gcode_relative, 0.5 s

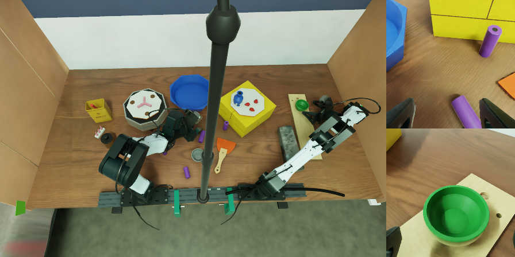R 404 -572 55, 69 58 -43, 64 -77 -1, 91. L 302 14 97, 52 -65 -56, -78 -63 0, 55. Camera -189 46 992, 47 -1 -88, -4 -100 0

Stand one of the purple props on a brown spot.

T1 G91 G1 X0.0 Y0.0 Z0.0 A0.0 B0.0 C0.0 S92.4
T2 G91 G1 X-6.9 Y-55.5 Z-19.5 A0.5 B0.4 C0.8 S55.9
